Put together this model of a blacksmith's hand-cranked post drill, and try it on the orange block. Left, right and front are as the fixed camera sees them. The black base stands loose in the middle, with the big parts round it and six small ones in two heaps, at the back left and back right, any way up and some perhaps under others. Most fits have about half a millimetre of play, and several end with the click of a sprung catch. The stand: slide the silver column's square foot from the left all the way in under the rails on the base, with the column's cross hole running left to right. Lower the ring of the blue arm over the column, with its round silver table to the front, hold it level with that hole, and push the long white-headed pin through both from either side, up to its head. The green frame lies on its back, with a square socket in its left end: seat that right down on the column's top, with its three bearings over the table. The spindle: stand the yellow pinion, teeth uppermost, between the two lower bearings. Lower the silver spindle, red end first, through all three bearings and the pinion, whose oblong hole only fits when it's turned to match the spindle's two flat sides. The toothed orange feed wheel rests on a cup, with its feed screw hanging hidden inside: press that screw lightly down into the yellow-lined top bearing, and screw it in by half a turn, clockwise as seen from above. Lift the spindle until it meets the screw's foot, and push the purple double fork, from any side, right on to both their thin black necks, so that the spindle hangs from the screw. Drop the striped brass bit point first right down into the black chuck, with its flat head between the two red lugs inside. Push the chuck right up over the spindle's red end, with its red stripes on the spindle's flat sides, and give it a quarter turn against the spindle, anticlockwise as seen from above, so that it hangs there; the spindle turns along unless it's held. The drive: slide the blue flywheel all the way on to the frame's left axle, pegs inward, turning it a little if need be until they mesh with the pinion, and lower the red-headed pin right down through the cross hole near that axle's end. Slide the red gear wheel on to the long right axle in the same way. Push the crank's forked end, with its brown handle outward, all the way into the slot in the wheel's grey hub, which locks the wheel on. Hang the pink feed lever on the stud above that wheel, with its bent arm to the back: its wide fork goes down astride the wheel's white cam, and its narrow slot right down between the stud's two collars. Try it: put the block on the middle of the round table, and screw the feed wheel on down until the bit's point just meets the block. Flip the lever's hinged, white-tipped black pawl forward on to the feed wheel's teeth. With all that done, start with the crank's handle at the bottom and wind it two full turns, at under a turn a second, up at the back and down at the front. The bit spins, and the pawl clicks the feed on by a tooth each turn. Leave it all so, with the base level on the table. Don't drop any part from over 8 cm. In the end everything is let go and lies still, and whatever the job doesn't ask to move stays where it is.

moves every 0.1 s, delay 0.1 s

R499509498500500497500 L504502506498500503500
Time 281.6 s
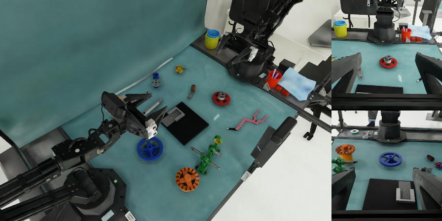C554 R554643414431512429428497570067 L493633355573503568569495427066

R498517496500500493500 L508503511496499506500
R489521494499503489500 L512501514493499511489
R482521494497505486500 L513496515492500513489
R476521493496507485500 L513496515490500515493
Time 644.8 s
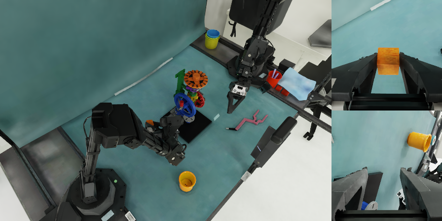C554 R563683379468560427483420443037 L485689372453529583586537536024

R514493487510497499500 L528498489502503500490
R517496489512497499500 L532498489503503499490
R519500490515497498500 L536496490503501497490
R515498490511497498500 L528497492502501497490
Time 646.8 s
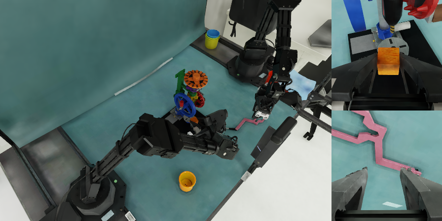C554 R592695386487599501468497405037 L528688376453536581587504549024

R504502496 L503497504
R502503496501499500500 L502497505
R502503497501500500500 L501496505
R502505499502500500500 L501497505
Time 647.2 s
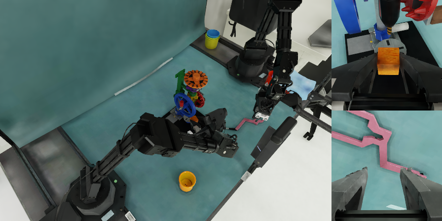C554 R593696386487599503467499406037 L528689378453536581587503549024

R502506500 L501497505
R501504500 L501497503
R502502499 L501496501
R501500498 L501496500
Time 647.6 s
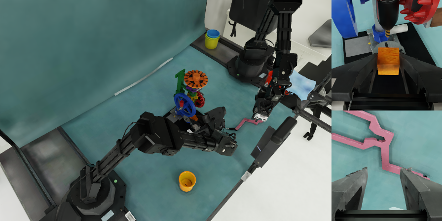C554 R593698387487599504466500406037 L527689379453536581587502549024

R502500497 L501496500
R502500497 L502496499
R502500498 L501496499
R501499497 L501497499
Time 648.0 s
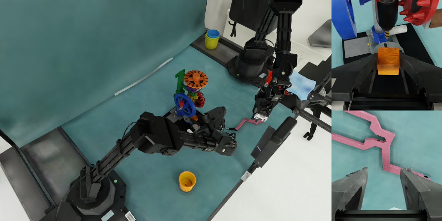C554 R593698387487599505466500406037 L527689379454536581587502549024

R501499497 L501497499
R501498497 L501498499
R501498497 L501497499
R501499497 L501498499
R501499498 L501497500
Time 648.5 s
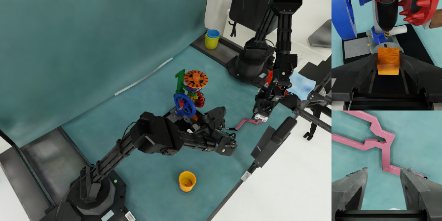C554 R593698387487599505467500406037 L527689379454535581587502549024

R500499498 L501498499
L500498499
L501498499
L501498500
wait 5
L498503503
L496507507
L495507506
